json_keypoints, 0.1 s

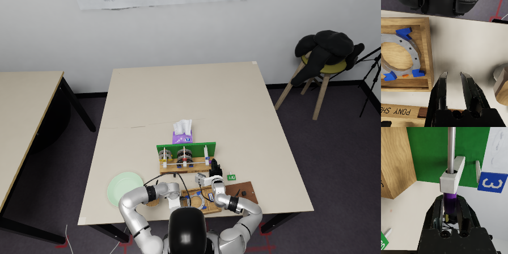R 394 -136 135, 97 -2 -26, 26 0 97, 15. L 228 68 63, 1 0 -100, -10 99 0, 19. Camera -88 2 1150, 57 -3 -82, -7 -100 -1
{"right": {"points": [277.7, -134.2, 166.0, 389.2, -136.0, 118.2, 398.2, -136.1, 152.5]}, "left": {"points": [227.1, 67.9, 182.9, 226.3, 87.6, 63.0, 230.4, 48.7, 62.9]}}

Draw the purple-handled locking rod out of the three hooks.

{"right": {"points": [277.5, -142.3, 165.4, 390.9, -143.5, 124.8, 396.0, -143.5, 144.1]}, "left": {"points": [227.3, 68.0, 182.8, 226.2, 87.9, 62.8, 230.4, 48.7, 62.8]}}
